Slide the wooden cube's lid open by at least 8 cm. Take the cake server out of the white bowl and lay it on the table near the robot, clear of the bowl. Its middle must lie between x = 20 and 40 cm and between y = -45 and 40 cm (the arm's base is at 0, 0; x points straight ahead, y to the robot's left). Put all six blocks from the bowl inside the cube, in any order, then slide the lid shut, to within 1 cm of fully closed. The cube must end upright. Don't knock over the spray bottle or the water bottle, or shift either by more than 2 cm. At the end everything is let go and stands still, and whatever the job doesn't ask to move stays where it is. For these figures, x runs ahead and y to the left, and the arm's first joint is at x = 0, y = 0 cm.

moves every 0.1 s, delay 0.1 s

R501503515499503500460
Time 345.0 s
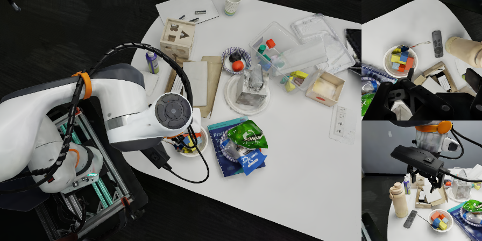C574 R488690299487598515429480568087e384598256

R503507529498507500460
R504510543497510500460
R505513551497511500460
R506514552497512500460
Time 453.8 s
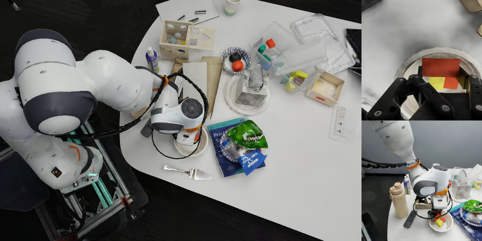C574 R511761309499600499585502552060e439607301

R498499500
R498499500
R498499500
hold
R500493499
R502488498
R503486496504500502490
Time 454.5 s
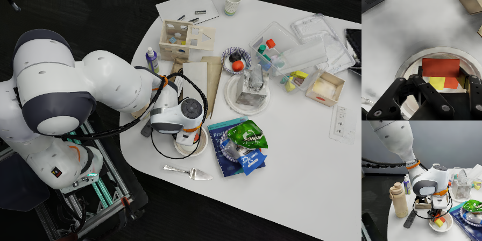C574 R511760309499600500585501552060e439606300

R503486494507500505490
R503490492512499508490
R506493493517499510490
R510496494520499511490
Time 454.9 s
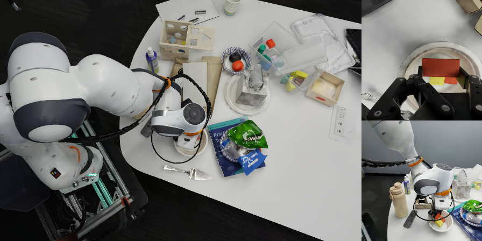C574 R510757307494599508585501552060e439605295

R512497496520499512490
R513502498518499510490
R513508501514499508490
R511512503509499506490
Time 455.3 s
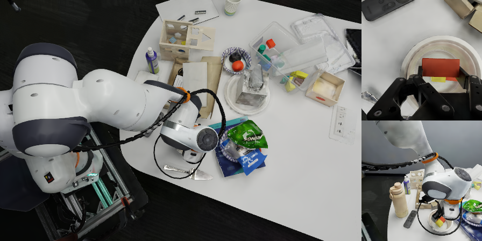C574 R512754304485595527585499552060e441605290

R509514505505499504490
R508513505502499503490
R507512505
R507510504
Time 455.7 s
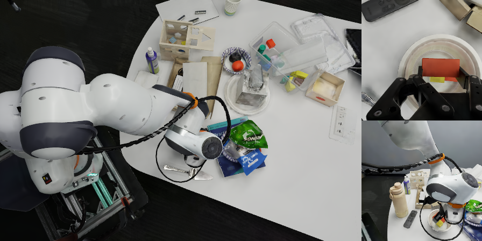C574 R512756304483594529585499553060e444606290

R507509503
R506508501
R505506500
R503504499
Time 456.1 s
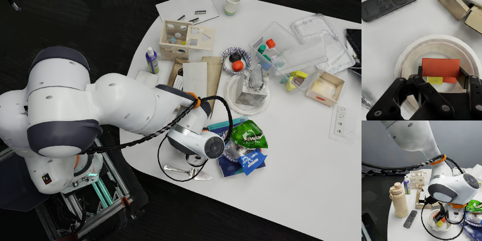C574 R513757305481594530585500553060e446608291

hold
hold
R499498501
R498497501
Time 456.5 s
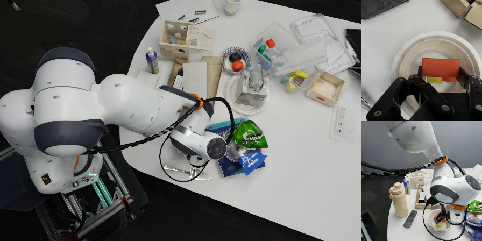C574 R514758305481593530585500553060e448609291

R498497501
R498497500
R498497500
R498497500
R498497500
R498497500
R498498500500501500514
R498498500500501500511
R497499500500501500511
R497500500
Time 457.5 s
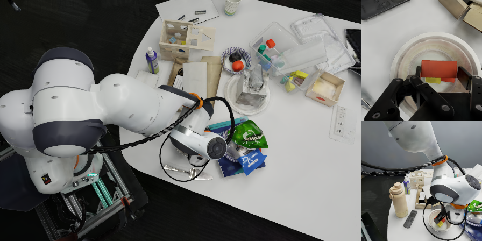C574 R514758305481593530585500553071e447608291

R498500499
R499501499
hold
hold
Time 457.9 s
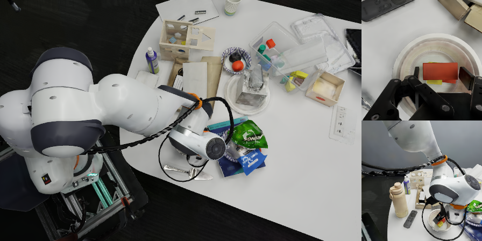C574 R514757305481593531585500552071e446608290

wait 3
R504488495
R506476491
R507469491500494497500
R506466492499487496500
R503471496499481494500
R500478498499476493500
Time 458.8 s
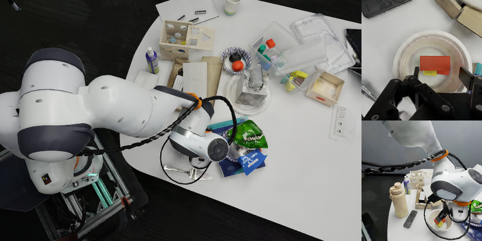C574 R517749303484594530582496557071e442605288

R497485499498473492500
R496490500498472492500
R497492501497472491500
R499493501497472491500
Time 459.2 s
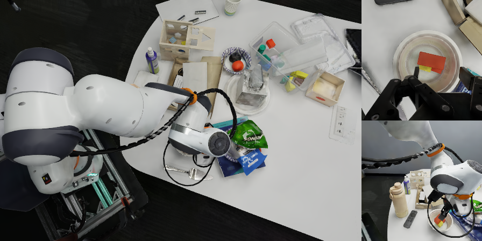C574 R517745303485595526565490575071e439603287

R501494501497471490500
R501494501497471490500
R502494500496471490470
R502493500496471490470
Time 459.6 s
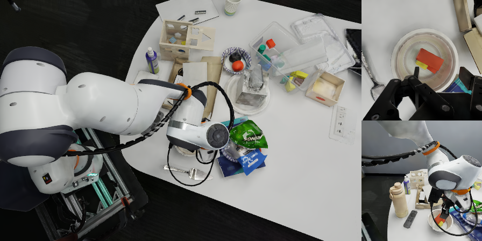C574 R518743304487597521543486589067e436601286

R502493501496471491473
R502493501496471491484
R502493501495471491494
R503493501495471491500
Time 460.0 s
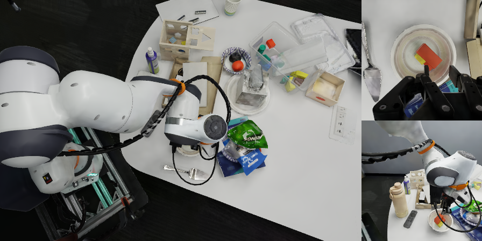C574 R518741305490598516518486597041e434600286

R502493501495471492500
R503492501495471493500
R503492501495471493500
R504492501495470493500
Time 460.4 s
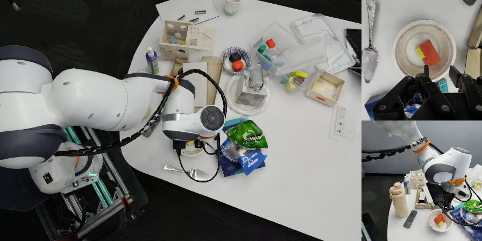C574 R519738306493599510491490599041e432599285

R504493502495470493500
R503493502495470494500
R503493502494470494500
R504493502494470494500
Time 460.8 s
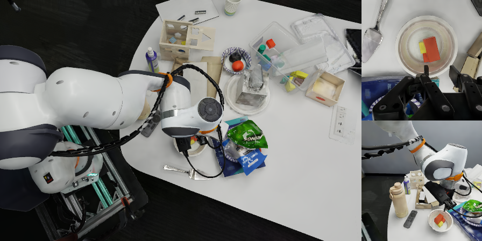C574 R519736306496600505465494594041e430599285

R504495502495478495500
R503497501497486497500
R502499500498491498500
R502500499498494498500
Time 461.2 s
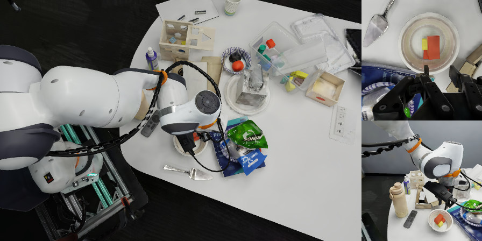C574 R520735307498600502452497588041e429598285

R502500499498495498500
R503500499498495498500
R502500500499496498500
hold
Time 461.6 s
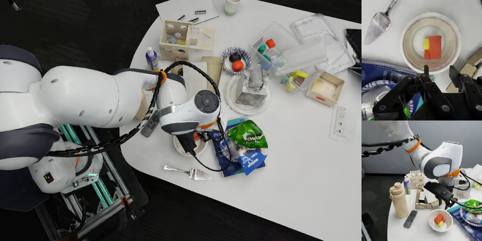C574 R520735307499600500449499586041e429598285

hold
hold
hold
hold
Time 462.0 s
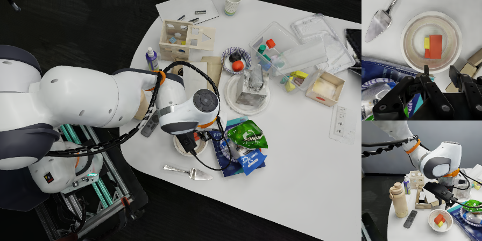C574 R520735307500600500448500585041e428598284

hold
R493505498502501494500
R486511496504502487500
R476516494506503483500
R469518492507503481500
R469521492507504480500
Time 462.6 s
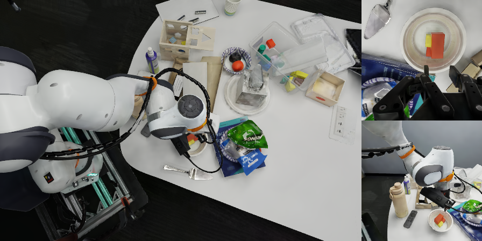C574 R517739306516599505448504585041e426597284

R472525494505505481500
R481519495505503487500
R493523496503502493500
R506526495503502497500
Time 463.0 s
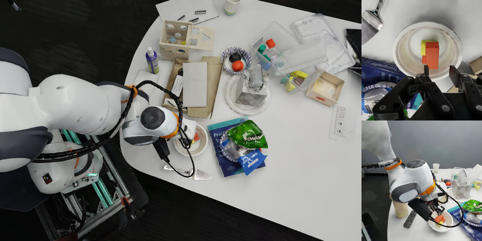C574 R509744306532594509450509586041e426597283

R511524494503503499500e539514493
R512528497503504501500
R513528503502503502500
R515526504
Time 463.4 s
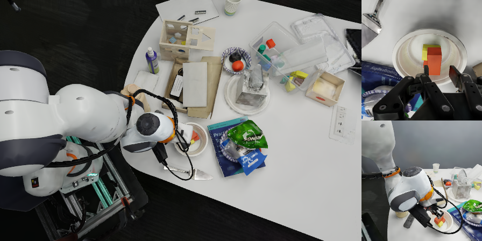C574 R509749304534594510451508587041e433600282

R516522503
R515520502
R514519501
R513519501e527515499
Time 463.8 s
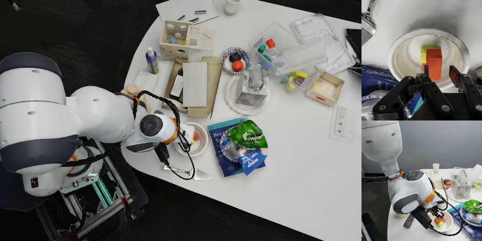C574 R511753305533594511451507587041e438602283

R513519501e527515499
R513519502
R513518501
R512516499
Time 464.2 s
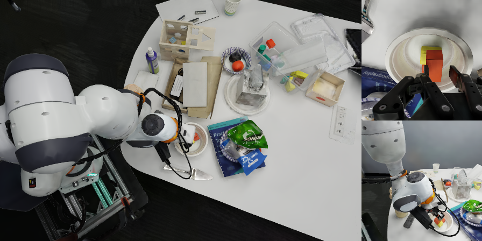C574 R512755306534594510451508587041e441604283

R510514499
R507514500
R506514500501502502500
R507512500
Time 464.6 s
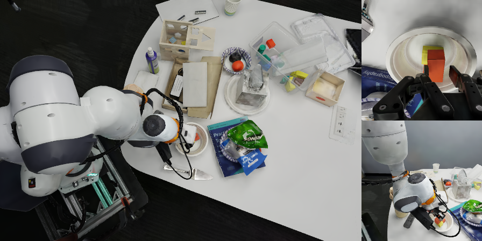C574 R513756306534593510451508587041e443605283

R508511500
R508509500
R506506500
R503503500
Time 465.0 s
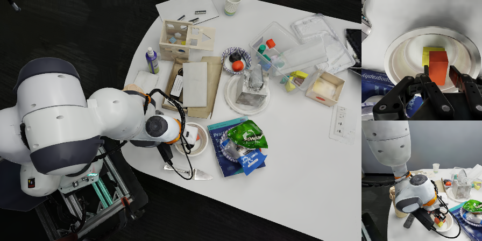C574 R515759305533594511452507588041e446606283

hold
hold
R498498500
R498498500
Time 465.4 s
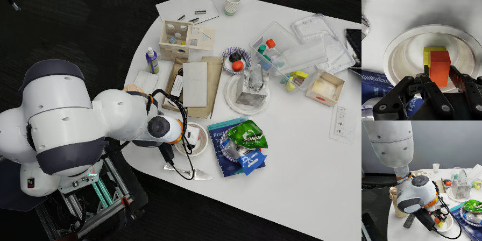C574 R515759306533594511453507588041e447607283

R498498499
R498498499
R498498499
R498498499
R498498499
R498498499
R498498499500500500460
R498498499500500500460
R498498499500500500463
R498498499500500500470
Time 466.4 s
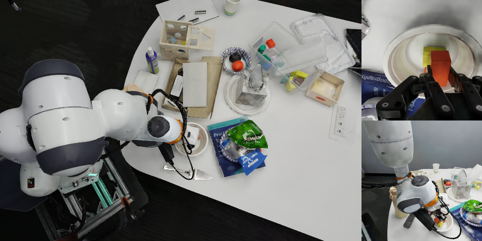C574 R515759306533594511452507588030e447607283

R499498500500500500470
R499499500500500500470
hold
hold
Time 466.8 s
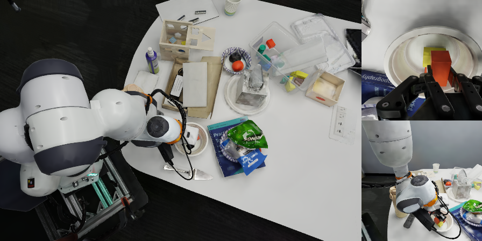C574 R515759305533594511452507588030e446606282

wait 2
R498485500
R495470499
R492452502500500502490
R487439504499500504490
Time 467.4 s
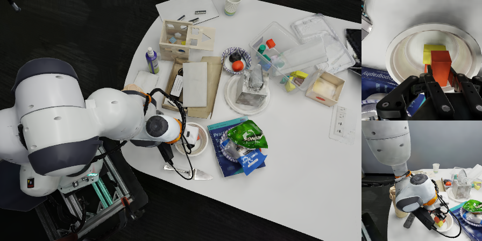C574 R515754306534594511452507588030e440603282

R486437523497500510490
R485440540495500514490
R487451545493501516490
R493460545493501515490
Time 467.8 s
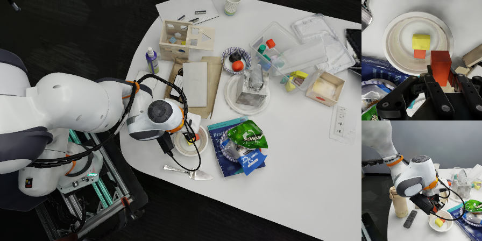C574 R510738315522597509450504587030e422596283

R498469544494501514490
R502480534496501511490
R503486536497501510490
R503488539497501509490
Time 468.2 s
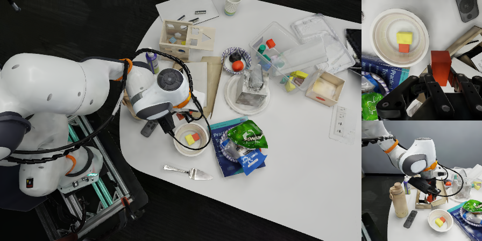C574 R508729326512599504450503586030e415595285

R503488547497500510490
R504492541498500508490
R505495544499500507490
R505498546499501507490
